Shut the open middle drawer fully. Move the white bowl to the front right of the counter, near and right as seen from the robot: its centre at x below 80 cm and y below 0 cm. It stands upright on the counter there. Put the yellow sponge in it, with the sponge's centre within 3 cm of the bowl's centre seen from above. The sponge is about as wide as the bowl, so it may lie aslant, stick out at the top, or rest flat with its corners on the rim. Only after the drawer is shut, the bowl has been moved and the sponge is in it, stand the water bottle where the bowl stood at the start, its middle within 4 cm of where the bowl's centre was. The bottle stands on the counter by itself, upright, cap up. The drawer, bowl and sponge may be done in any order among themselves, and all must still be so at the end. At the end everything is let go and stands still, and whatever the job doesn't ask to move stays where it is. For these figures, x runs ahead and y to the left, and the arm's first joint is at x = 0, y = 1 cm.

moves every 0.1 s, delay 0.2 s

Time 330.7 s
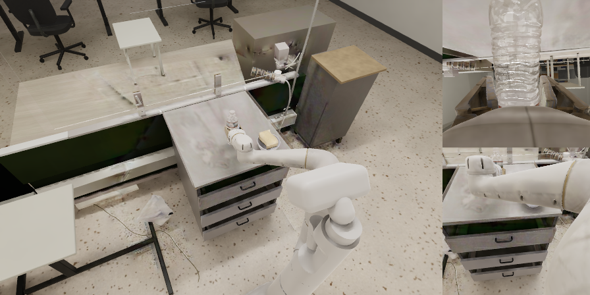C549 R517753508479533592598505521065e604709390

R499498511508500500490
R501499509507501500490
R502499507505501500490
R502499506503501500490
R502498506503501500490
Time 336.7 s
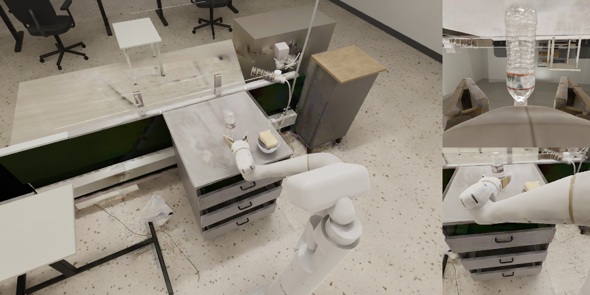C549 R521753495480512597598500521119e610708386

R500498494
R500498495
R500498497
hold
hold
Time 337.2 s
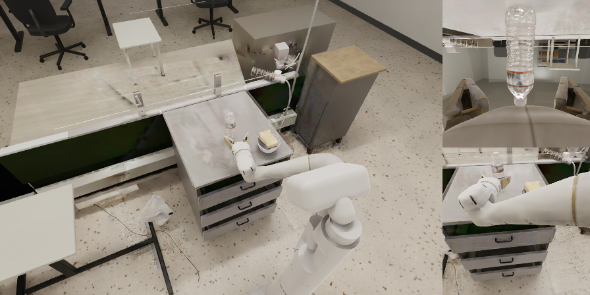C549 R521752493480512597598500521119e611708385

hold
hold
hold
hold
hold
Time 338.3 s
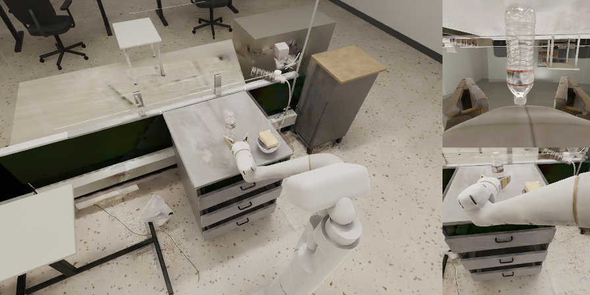C549 R521752493479512597598500521119e611708385

done
